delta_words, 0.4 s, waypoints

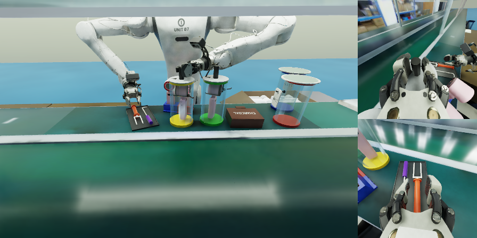R -245 361 810, 35 32 -88, -93 -3 -37, 41. L 6 171 739, -81 8 -58, -58 2 82, 26. Camera 441, 0 50 87, 100 1 0

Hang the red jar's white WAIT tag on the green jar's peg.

R left 1 tipaway 1 tipright 1 open 1 L left 1 away 1 tipaway 0 open 23
